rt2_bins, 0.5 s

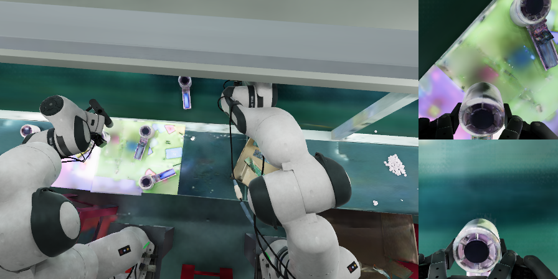R 678 -125 92, 21 -1 -98, -7 -100 0, 60. L 415 479 114, 0 0 -100, -71 -70 0, 60. Camera 170 4 1181, 25 2 -97, 8 -100 0

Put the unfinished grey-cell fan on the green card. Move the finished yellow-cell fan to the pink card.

0 128 128 128 128 128 128 197 128 128 128 128 128 128 196
